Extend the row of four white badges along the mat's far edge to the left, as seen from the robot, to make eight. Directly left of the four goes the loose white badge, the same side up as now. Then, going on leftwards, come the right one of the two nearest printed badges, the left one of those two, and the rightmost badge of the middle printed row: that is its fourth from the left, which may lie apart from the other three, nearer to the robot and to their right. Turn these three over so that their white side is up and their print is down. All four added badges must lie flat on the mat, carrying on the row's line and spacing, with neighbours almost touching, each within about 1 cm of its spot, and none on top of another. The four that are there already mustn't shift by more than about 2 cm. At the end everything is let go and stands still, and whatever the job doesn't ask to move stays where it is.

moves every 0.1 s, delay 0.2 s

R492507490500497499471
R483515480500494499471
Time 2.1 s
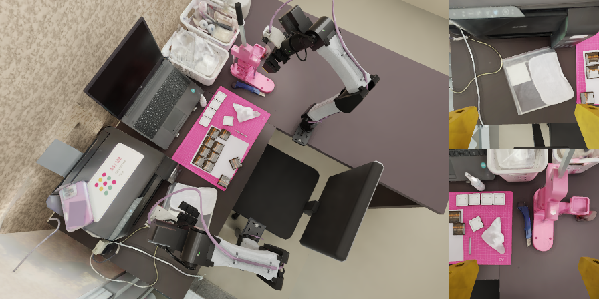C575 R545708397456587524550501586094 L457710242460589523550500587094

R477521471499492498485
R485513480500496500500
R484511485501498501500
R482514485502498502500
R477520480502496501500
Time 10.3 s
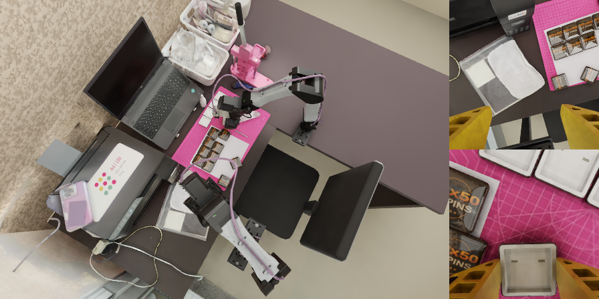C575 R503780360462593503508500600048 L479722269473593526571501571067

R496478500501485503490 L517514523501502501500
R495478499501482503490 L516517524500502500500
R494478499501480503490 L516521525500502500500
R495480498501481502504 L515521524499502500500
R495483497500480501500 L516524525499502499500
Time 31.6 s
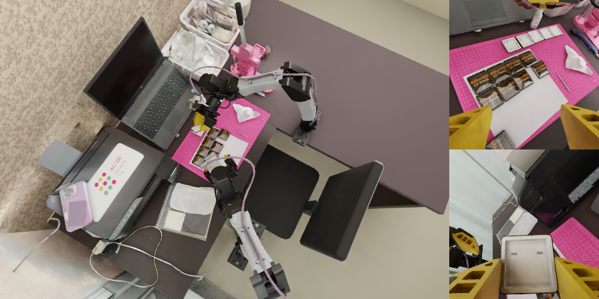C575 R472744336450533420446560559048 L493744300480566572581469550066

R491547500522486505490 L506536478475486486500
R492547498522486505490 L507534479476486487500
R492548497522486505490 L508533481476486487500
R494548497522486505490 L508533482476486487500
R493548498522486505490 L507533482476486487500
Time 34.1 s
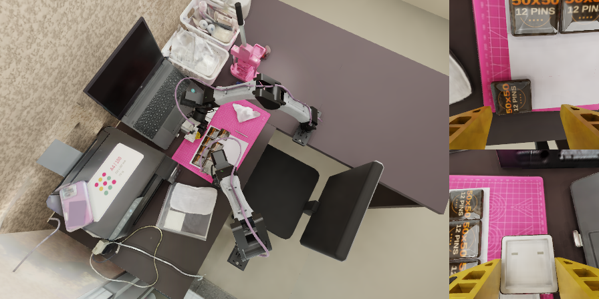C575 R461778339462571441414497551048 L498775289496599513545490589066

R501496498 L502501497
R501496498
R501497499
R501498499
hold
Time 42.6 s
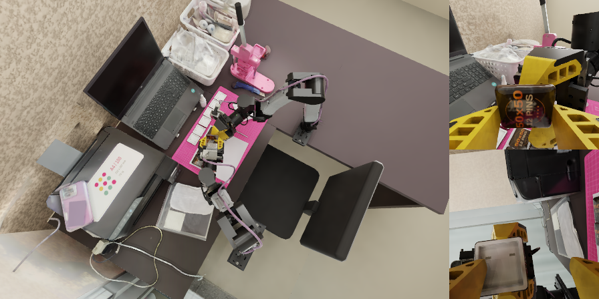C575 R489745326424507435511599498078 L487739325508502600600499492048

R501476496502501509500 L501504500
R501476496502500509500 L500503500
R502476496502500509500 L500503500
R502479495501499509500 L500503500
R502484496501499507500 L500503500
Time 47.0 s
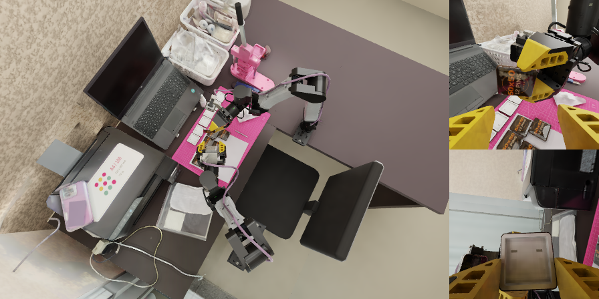C575 R485738331430506429488597519048 L487737319498514599600492503061

R492521497524484509490 L497515483477483487500
R490522496524484509490 L498510483479483488500
R490524496523484509490 L498510482479482489500
R489528496523485509490 L500511480479482489500
R490531495523485508490 L501511479478482489500
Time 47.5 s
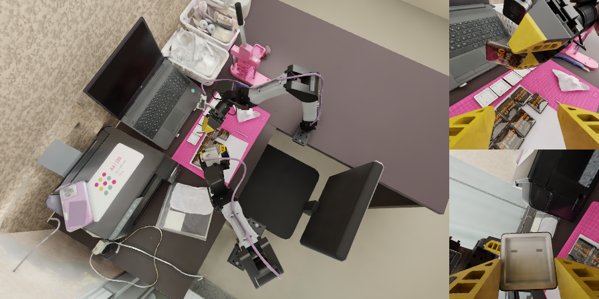C575 R477741332441518422469584543048 L488742314486539591595481523061

R490532493523484508490 L501510478479482489500
R489531492523484508490 L502509477479482489500
R489532490523484508490 L503510475479482489500
R490534489523485507490 L504510475479482490500
R491535489523485507490 L505511475479482490500
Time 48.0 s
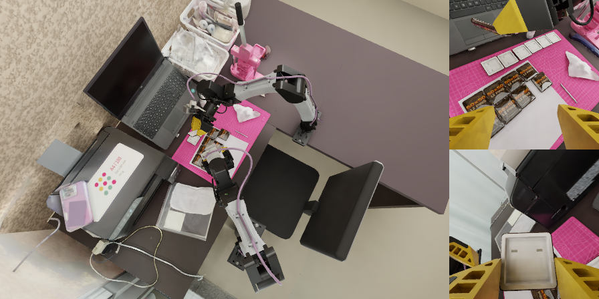C575 R468749332449533420449563558048 L490745310479562575587476544061

R491536490524486507490 L506514475479482490500
R491536491524486507490 L506518474477482490500
R492537491524486507490 L507518473477482490500
R493538492524486507490 L508517473477482490500
R495538493524486506490 L509515472478482491500
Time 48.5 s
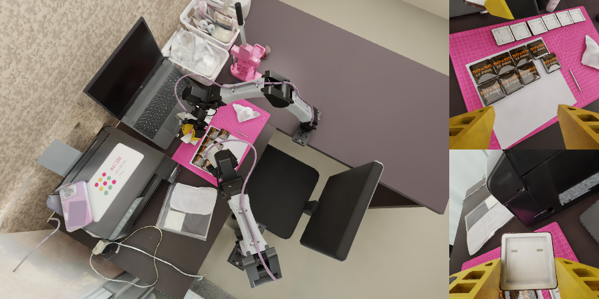C575 R459758329456549425431535563048 L494749305477580556575478563061

R497538494523486506490 L510515472478482491500
R499536495522487506490 L509514472479483492500
R503530496517490503490 L507511475482486494500
R505527497513492501490 L505508477485489496500
R505523497509494500490 L504505480487491498500
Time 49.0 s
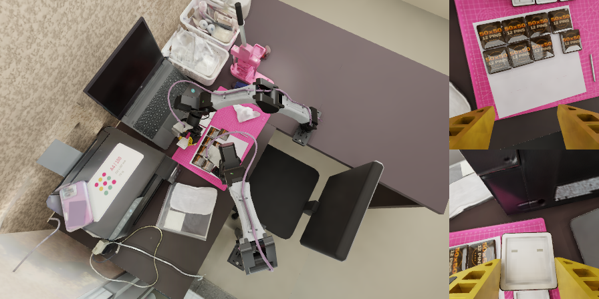C575 R455769328460563434419509558048 L498754300480592533560485579061

R505521497507495500490 L503503482489492499500
R505519496506496499490 L503502484490493499500
R505518495505496499490 L502502484491494500500
R505519494504496498490 L502501485491495500500
R504519494504496498490 L502501486491495500500
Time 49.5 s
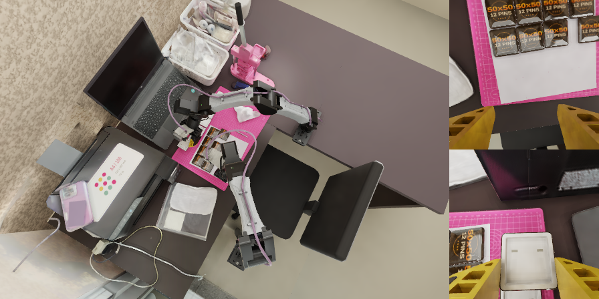C575 R454774328460568438416500554048 L500756298483596524553489584061

R504516494503497498490 L501500487491496500500
R505512495502498498490 L500500488493497501500
R505508495 L500499488494497501500
R506508495 L500498488494498502500
R506507494500499497490 L500498489495498502500
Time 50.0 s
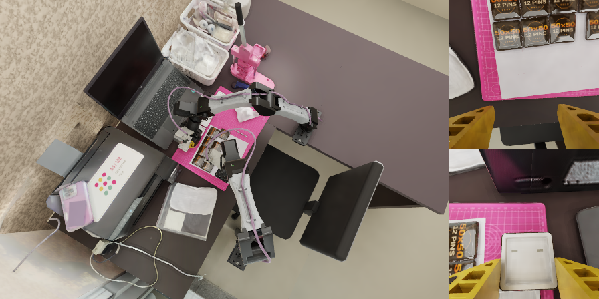C575 R454777328461570440414496552048 L501757297484597520550491586061

R506507494500499497490 L499498489495499502500
R506507495500499497490 L499498491496499502500
R505507497499499497490 L498498493497499501500
R505507499499500497490 L499498496
R505507500 L499499498
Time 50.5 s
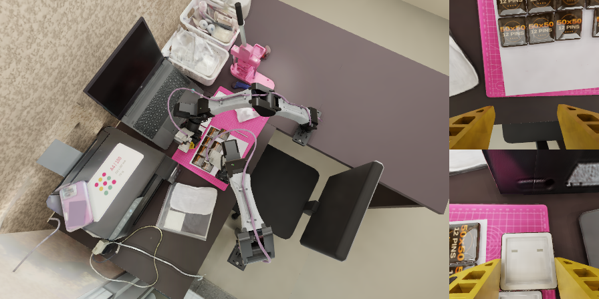C575 R454777327461570440414496551048 L501757295483597516549495587061

R504506500
R502503500
hold
hold
hold
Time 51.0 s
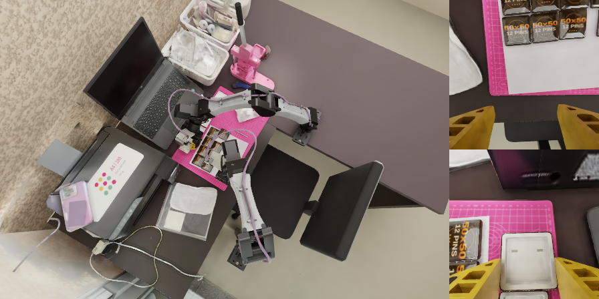C575 R455779327463571440414498551048 L501756294482597515549496587061

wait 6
R501503500501500501490
R501507500
R501508501
R499505501502500502490
R497504501502500503490
R497505502502500502490
R498506502
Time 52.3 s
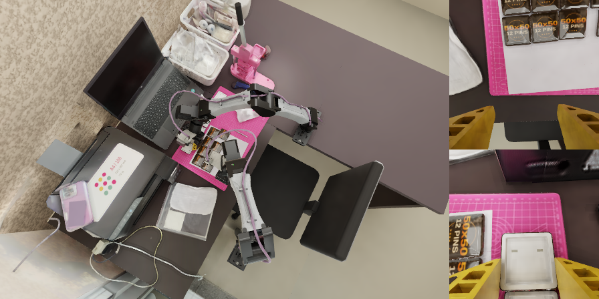C575 R457782327465571439414500550048 L501756294482597515549496587061

R498507502
R497506502
R497504502
R497502502
R497501502
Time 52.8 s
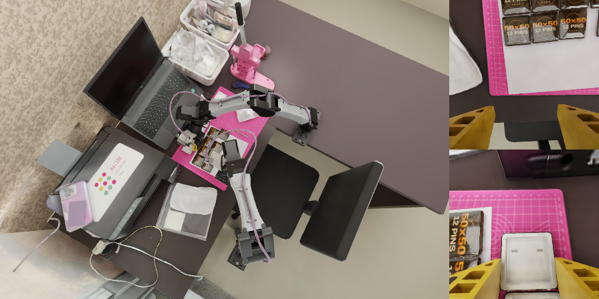C575 R457784327465572439414501550048 L501756294482597515549496587061

R497501502
R497501502
R497500502
R497500502
R498500501
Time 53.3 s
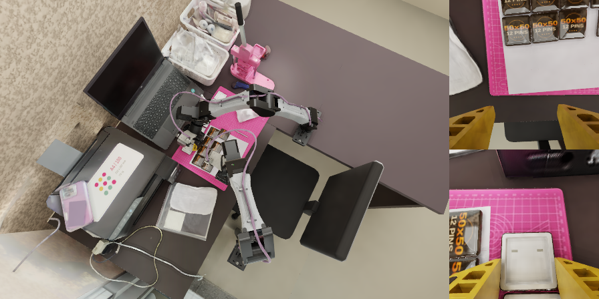C575 R457784327464571440414500551048 L501756294482597515549496587061

hold
hold
hold
hold
hold
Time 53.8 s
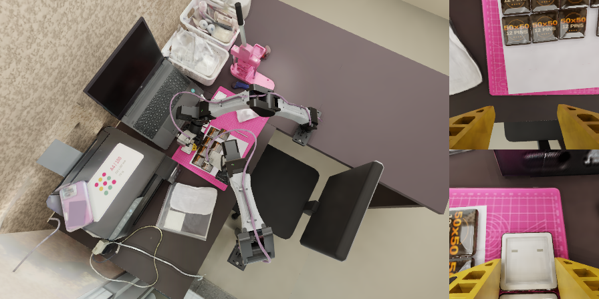C575 R456784327463572441414498551048 L501756294482597515549496587061

R500499499500500499514
R500499499500500499511
R500499500500500499508
R500499500
R499490500500500501500
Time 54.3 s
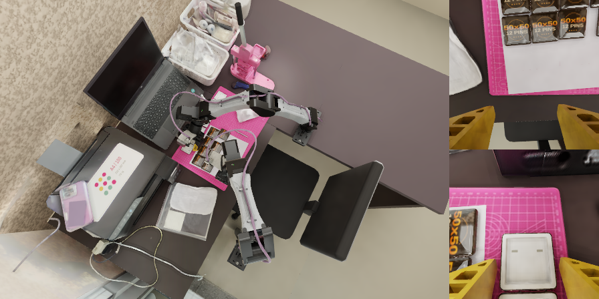C575 R456784327463572441414498551059 L501756294482597515549496587061

R497481500500500503500
R494466499500500507500
R492452499500500510500
R492450500500500510500
R492437500500500513500
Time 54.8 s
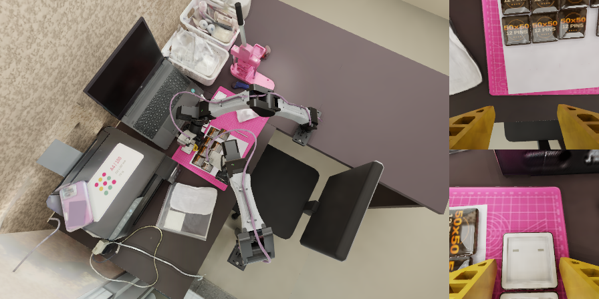C575 R457784327464572441414498551059 L501756294482597515549496587061

R492430500500500514500
R493426500500500515500
R495440500500500512500
R503443505498505509520
R510445509495511506520
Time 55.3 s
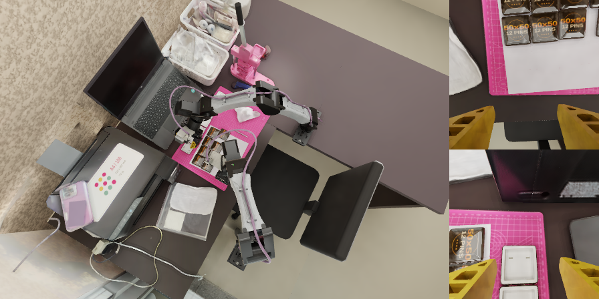C575 R454767327456567441415488551059 L501756294482597515549496587061

R514445512494514505510
R513440519493516506500
R511440525493516508500
R514444531493517507500
R509457526495513506500
